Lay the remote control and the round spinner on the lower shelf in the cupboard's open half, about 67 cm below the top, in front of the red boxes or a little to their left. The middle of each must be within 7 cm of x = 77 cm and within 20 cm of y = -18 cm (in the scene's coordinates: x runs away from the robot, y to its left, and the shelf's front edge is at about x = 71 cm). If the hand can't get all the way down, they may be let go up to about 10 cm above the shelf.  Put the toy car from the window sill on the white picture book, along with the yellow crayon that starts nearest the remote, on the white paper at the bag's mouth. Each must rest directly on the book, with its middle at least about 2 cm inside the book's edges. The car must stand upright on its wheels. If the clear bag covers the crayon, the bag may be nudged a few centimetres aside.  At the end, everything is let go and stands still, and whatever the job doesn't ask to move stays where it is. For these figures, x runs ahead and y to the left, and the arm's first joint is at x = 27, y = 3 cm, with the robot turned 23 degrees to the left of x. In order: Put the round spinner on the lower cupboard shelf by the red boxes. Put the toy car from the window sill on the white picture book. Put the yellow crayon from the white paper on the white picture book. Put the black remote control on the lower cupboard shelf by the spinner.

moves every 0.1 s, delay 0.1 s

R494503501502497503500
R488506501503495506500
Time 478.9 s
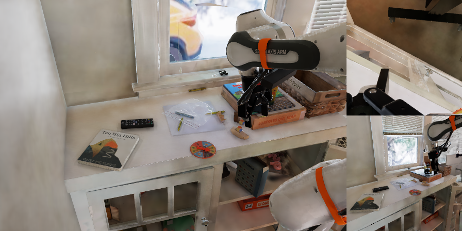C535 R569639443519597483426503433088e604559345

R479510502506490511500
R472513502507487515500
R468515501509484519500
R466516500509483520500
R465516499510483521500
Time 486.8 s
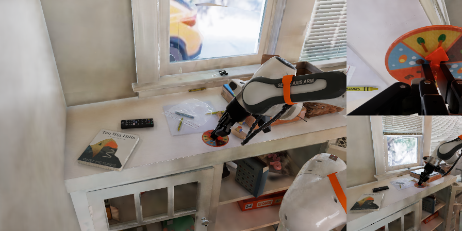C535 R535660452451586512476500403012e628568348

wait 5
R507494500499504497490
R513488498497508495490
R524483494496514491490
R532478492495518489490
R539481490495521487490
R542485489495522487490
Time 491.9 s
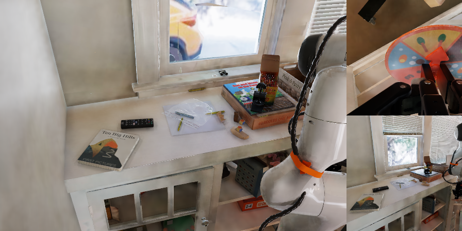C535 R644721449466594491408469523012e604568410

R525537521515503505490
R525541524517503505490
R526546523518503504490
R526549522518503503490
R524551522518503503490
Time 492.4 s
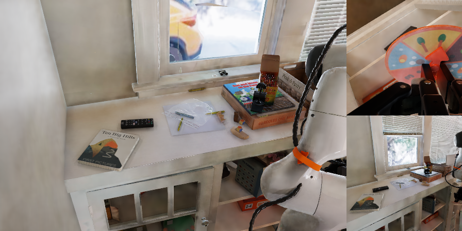C535 R649734454458590510413457522012e615578418

R521540519514502501490
R518541519514502500490
R516542521514502500490
R514545523516502500490
R515539518513502499490
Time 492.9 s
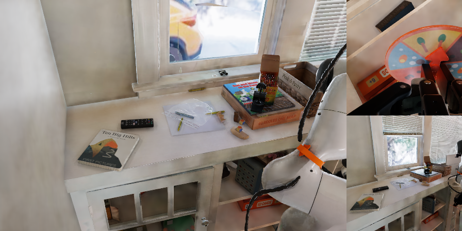C535 R651748459454586524416450519012e626589422

R513542517513502499490
R511543519513502498490
R509546521514502498490
R509539518512502498490
R507541518511502497490
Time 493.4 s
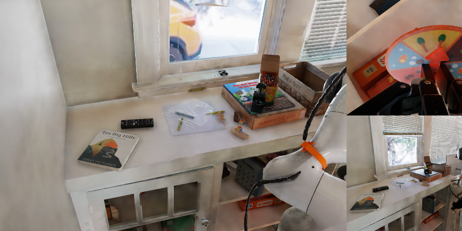C535 R651762463453581536417446515012e635602425

R505542519512502497490
R503545522513502496490
R504539518511502496490
R502540518510502495490
R501541519510502495490
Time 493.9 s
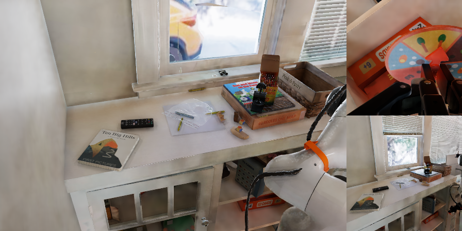C535 R648776469454576546418444511012e641616426

R499544522510503494490
R501538518508502494490
R499539517507502493490
R497540518506502492490
R495545520507503492490
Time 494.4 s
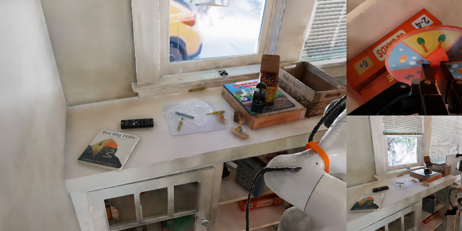C535 R643788476456571555418444508012e643628427

R497543515505502492490
R494550514504502492490
R492554514503503491490
R500500500500500500490
R500500500
